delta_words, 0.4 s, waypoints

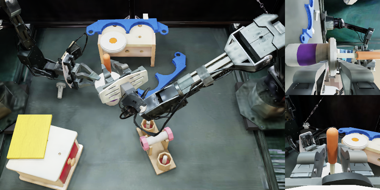R -91 650 533, -51 22 83, 85 0 53, 20. L -137 753 554, 97 -1 -25, -1 -100 0, 16. Camera 857, 2 84 55, 100 -2 0

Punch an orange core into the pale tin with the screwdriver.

R down 9 away 2 tipright 1 close 15 L close 16
